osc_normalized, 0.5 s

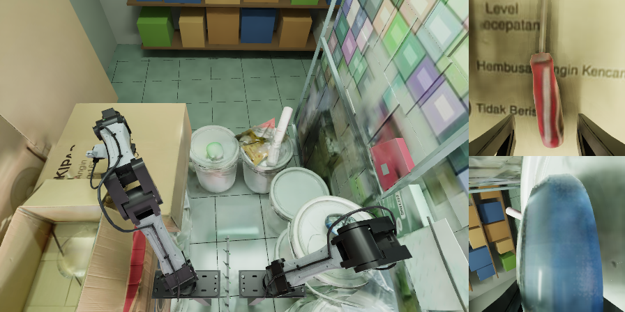R 193 -434 86, 76 -11 -64, -63 11 -77, 37. L 366 379 236, -3 26 -96, 100 4 -3, 52. Camera -94 1 1041, 54 -2 -84, -1 -100 2

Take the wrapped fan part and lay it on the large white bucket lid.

[-0.161, 0.024, -0.174, 0.005, 0.010, -0.012, -0.31, -0.013, 0.049, -0.157, 0.007, -0.006, -0.081, 0.11]
